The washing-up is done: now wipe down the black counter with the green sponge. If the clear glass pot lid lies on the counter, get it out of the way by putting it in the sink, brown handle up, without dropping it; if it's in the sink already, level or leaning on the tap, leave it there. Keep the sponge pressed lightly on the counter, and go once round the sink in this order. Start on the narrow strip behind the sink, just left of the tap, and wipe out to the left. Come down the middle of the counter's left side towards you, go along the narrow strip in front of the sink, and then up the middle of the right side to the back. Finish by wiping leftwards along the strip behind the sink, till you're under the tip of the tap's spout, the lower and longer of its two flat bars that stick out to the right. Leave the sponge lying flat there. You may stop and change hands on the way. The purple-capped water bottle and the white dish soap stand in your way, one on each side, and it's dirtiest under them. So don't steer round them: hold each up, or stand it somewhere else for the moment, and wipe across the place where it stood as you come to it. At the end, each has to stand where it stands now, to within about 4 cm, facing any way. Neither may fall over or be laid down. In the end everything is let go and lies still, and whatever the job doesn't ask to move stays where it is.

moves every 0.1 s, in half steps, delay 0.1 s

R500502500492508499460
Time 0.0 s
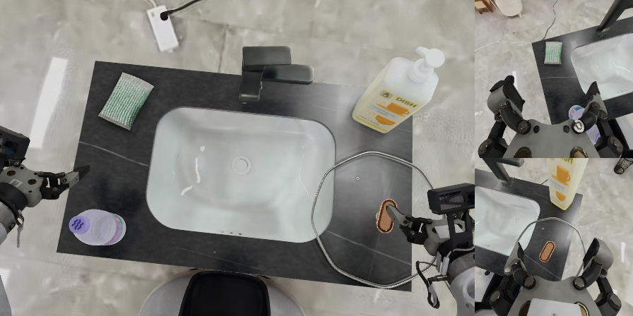C578 R585683272486560579598499518122e563670154 L417676293529558576593501463121e413665172

R500502498484516498460
R494502499482520498463
R492504497480522498482
R485512494478522501493e524502517
R483518492478522502500e534498514
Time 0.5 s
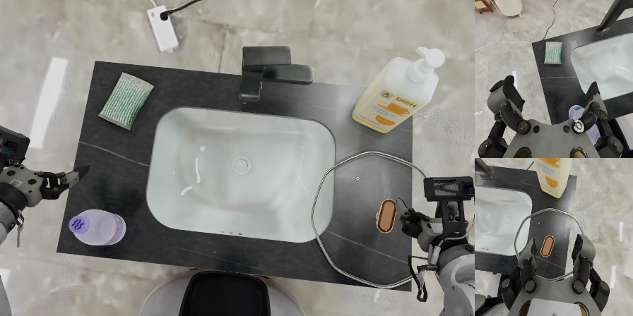C578 R586686270502574567600500497073e564671158 L417676293529558576593501463121e413665172

R484530482476522501500
R482532482478520502500
R483518490486512504500e525496505
R487516491488510503500e537492504
R492522487486510500500
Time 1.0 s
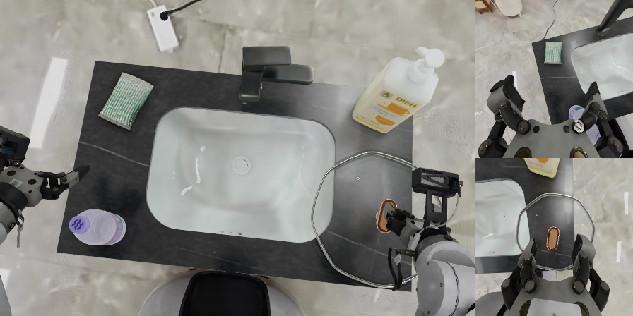C578 R583693265510585553598501481073e571671161 L417676293529558576593501463121e413665172

R491522489486512502500
R491516493490508501500e585468500
R499512490492504497500
R497512492494504501500
R497512492494504501500
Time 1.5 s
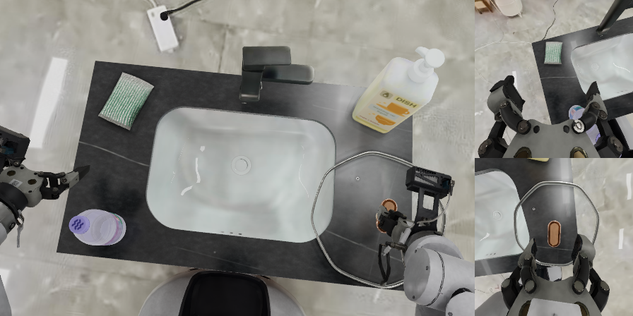C578 R581697263512589545596501472073e584666162 L417676293529558576593501463121e413665172

R497512492494504501500e549474506
R497512492494502501500e549472508
R499510494494502499500
R500506496
Re513492505
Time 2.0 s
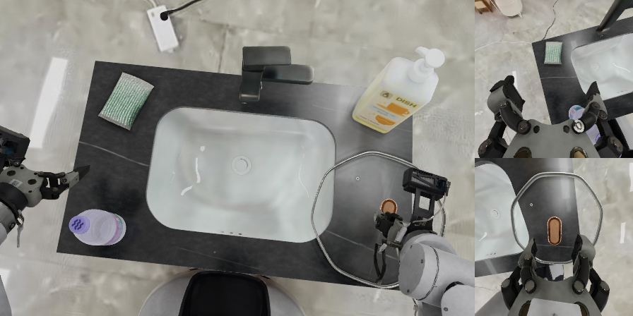C578 R580699262513591541595500469073e591662163 L417676293529558576593501463121e413665172

Re510492501
hold
hold
hold
R500522504
R499542508
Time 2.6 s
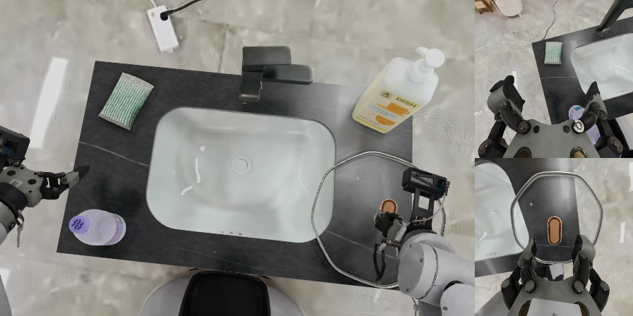C578 R581700263513590541595500469073e593661163 L417676293529558576593501463121e413665172

R496534502e516488500
R498530502e525484503
R507528505
R502532502
R500522502
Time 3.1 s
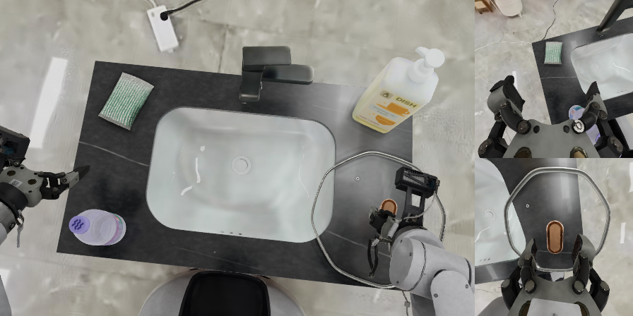C578 R581708264513590541595500469073e594660163 L417676293529558576593501463121e413665172

R498518502e510494503
R498516502e515492504
R502514502
R502512502
R500510504
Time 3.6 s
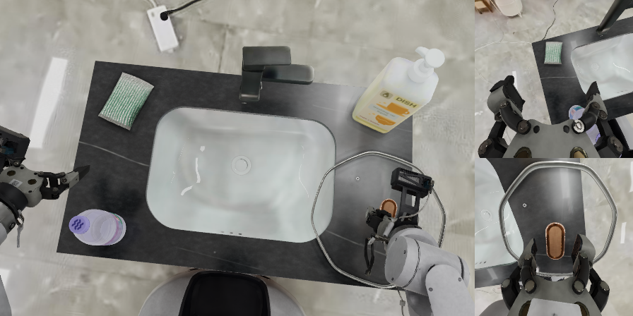C578 R581712264513591540595500469073e595660164 L417676293529558576593501463121e413665172

R500512502
R500510502
R498506500
R498502500e506496503
Re508494503
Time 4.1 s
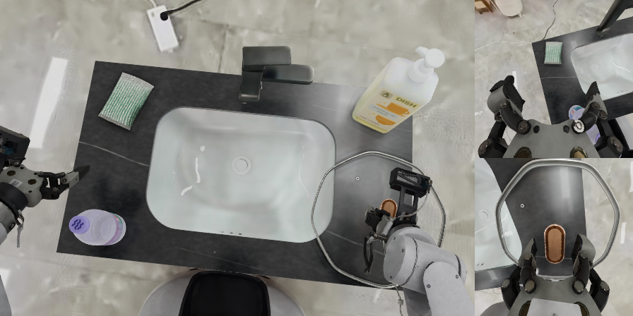C578 R580714265513591540595500469073e595660164 L417676293529558576593501463121e413665172

hold
hold
hold
R500500500500500500460
R500500500500500500460
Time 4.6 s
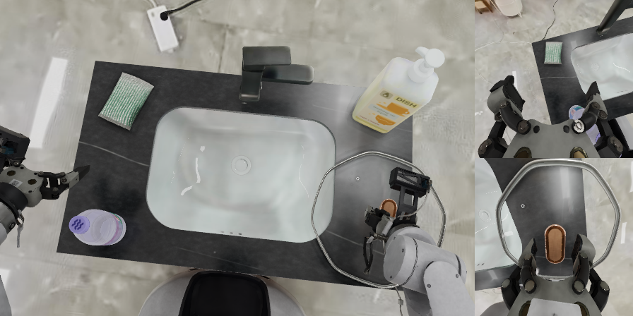C578 R581714265513591540595500469061e595659164 L417676293529558576593501463121e413665172

R500500500500500500460
R498500500500500502460
R498500500500500502462
R500500500500500500462
R500500500500500500462
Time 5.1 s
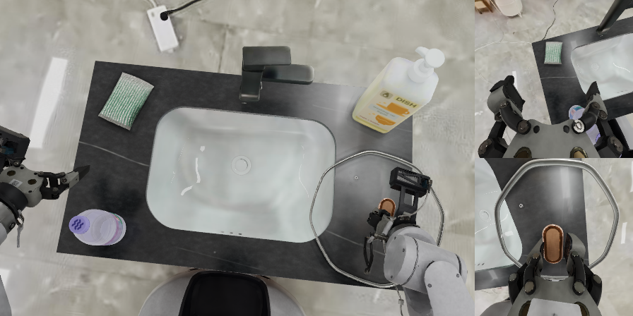C578 R581714265513591540595500469039e596659165 L417676293529558576593501463121e413665172

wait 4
R496478500
R494456503
R474446517504488498490
R459448533507480495490
R441468533506476495490
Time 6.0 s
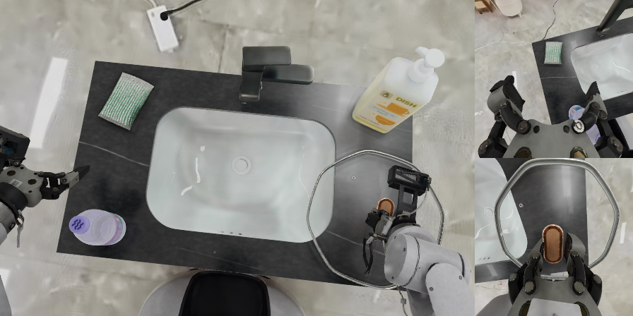C578 R575708265510591540597500475039e598659168 L417676293529558576593501463121e413665172

R436480536506474495490e514502551
R432486536506474495490e510502553
R436488536507474495490
R436488536507474495490
R431488534506474497490
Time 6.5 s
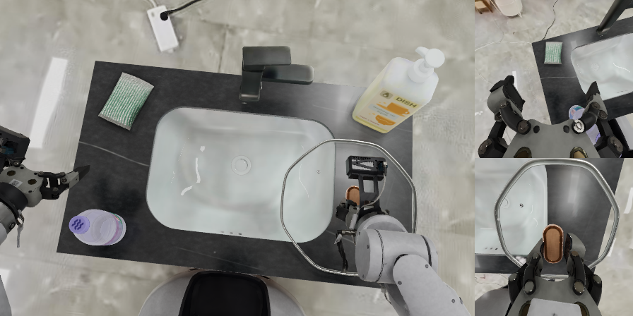C578 R558706272504590543600497497039e598660180 L417676293529558576593501463121e413665172

R429488534506476497490e494508555
R432488536508476497490e494504557
R434486538508474497490
R432486538508474497490
R430486536508474499490
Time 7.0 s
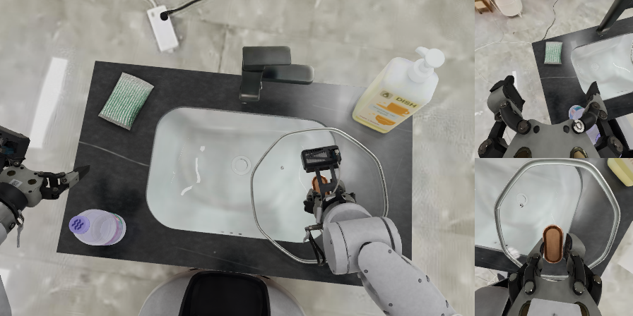C578 R541706278496589546598494520039e595663192 L417676293529558576593501463121e413665172

R429488534506474499490e482502554
R430488536508476499490e485498558
R432486538508476497490
R430484536508474499490
R428486536508474499490
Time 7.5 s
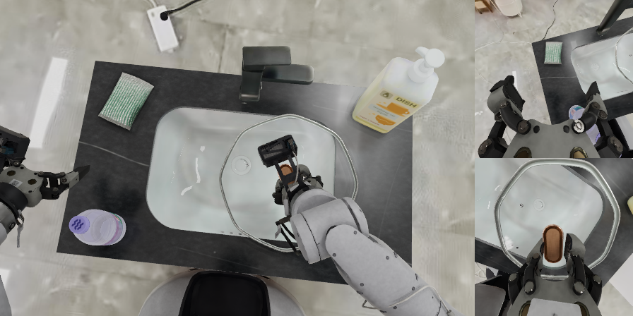C578 R524706285487588546591492541039e589664204 L417676293529558576593501463121e413665172

R428486536508476501490
R428486536508476501490e474494553
R429484534508476501490e478488555
R439484533508478499490
R455486527506484499490
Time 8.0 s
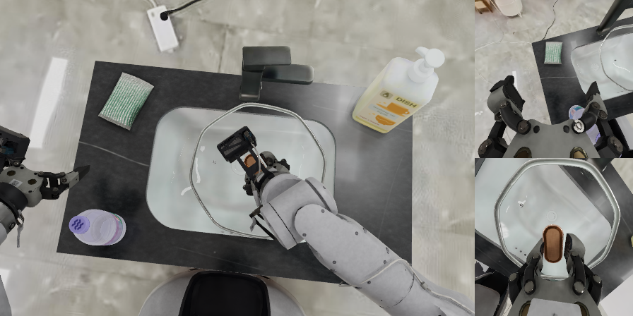C578 R507705291477586545580490559039e583664213 L417676293529558576593501463121e413665172

R470500520504490502490
R480512514504494502490
R485516510504496502490
R487512510e501494510
R491506509504496502490e506490513
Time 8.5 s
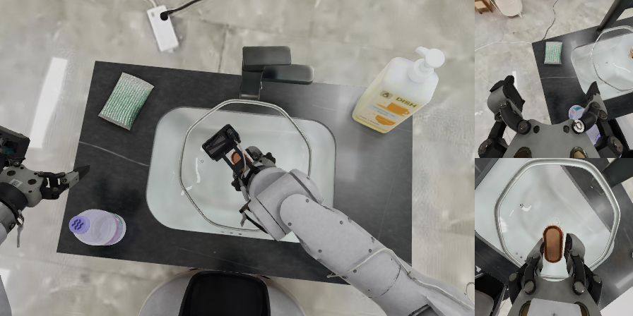C578 R502709293474586544577490564039e580664216 L417676293529558576593501463121e413665172

R497502510
R501500510
R499502508
R499502508
R499504506
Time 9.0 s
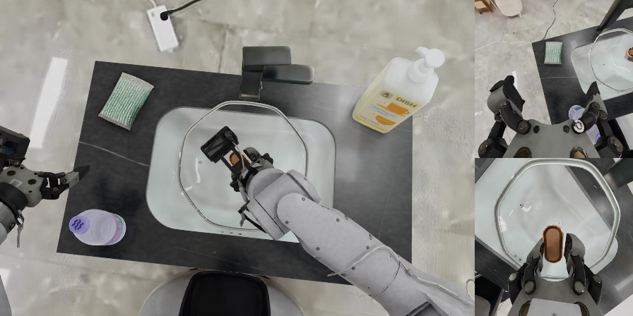C578 R502712293474586544576490564039e581664217 L417676293529558576593501463121e413665172

R497502506
R497496506
R497492506
R497490508
R497490508
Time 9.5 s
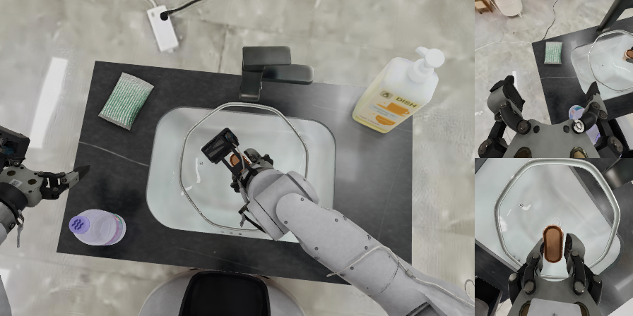C578 R502714293474586544576490564039e581664216 L417676293529558576593501463121e413665172

R497490508
R497490506
R499492506
R498494504
hold
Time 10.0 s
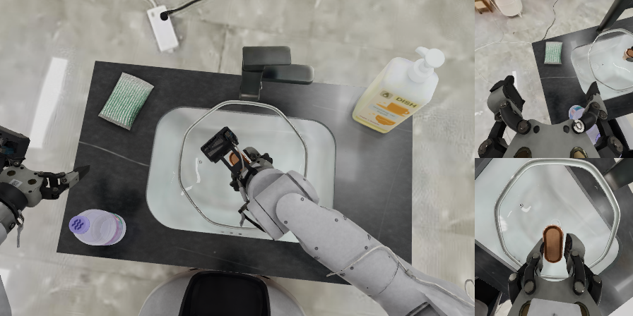C578 R502713294474585546576489564039e581664217 L417676293529558576593501463121e413665172

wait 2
R500498496
R499500494
R501502490
R503506488
R500506486
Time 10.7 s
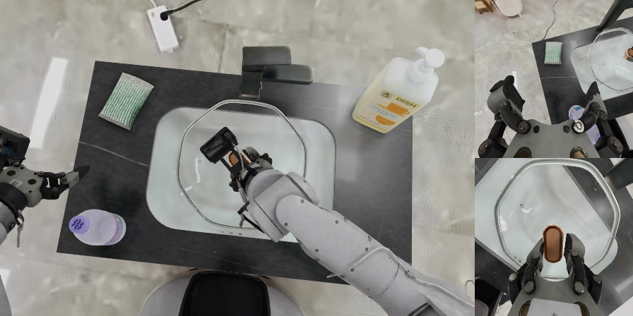C578 R501711293473584546576489564039e581664216 L417676293529558576593501463121e413665172

R500506484
R502506484
R502506486
R502506486e509494505
R500506486e509494505
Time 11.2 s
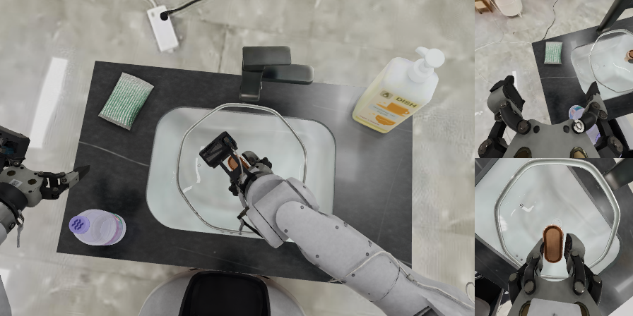C578 R501712290473585546576489564039e582664215 L417676293529558576593501463121e413665172

R501504488
R501502490
R501504488
R500506486
R500506486
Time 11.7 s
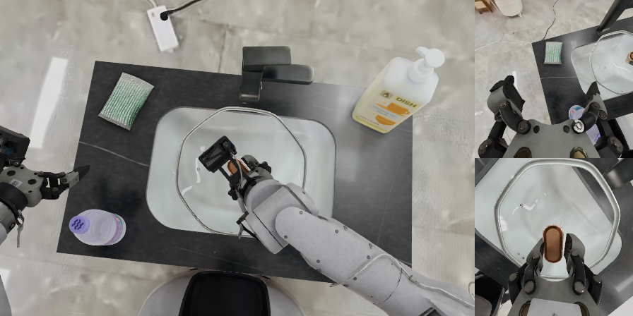C578 R501711289473584547576489564039e583664215 L417676293529558576593501463121e413665172

R500506484
R500508482
R500500500500500500490
R500500500
hold
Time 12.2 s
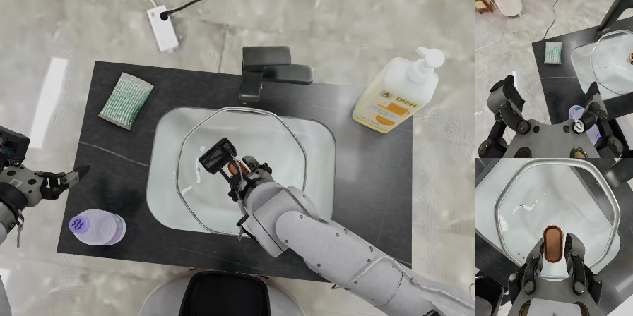C578 R501711289473584548576488564039e583664215 L417676293529558576593501463121e413665172

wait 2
R502508498496500500490
R502512500
R502514502492500499490
R500510500494500501490
R500510500494500501490
R500512500494500501490
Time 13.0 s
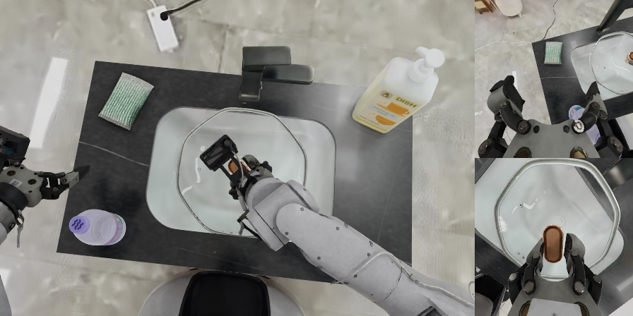C578 R501712289473585544576491564039e582663216 L417676293529558576593501463121e413665172

R500514502492500499490
R500512500494500499490
R500512500494500501490
R500512500492500501490e501492512
R502514500492500501490e502492514
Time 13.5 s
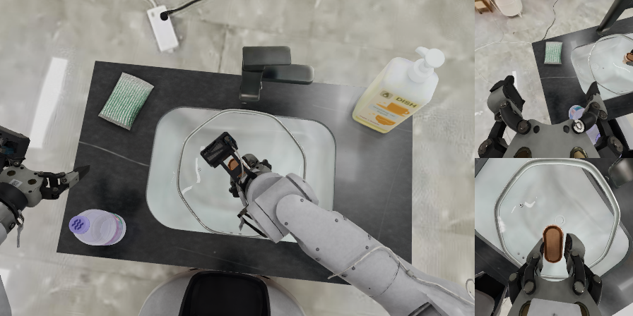C578 R501715290473588540576495565039e581663217 L417676293529558576593501463121e413665172

R502510500
R504514498494500499490
R502514500492500499490
R500514500492500499490
R500510500
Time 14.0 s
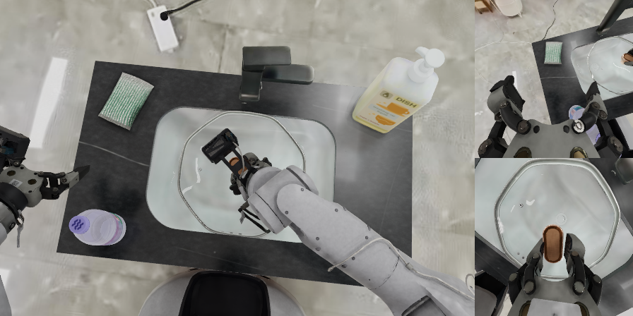C578 R501717291473589535576498565039e581662219 L417676293529558576593501463121e413665172

R500512498494500501490
R502514500494500501490
R502514500494500501490e501492512
R500510498e503492512
R502510498
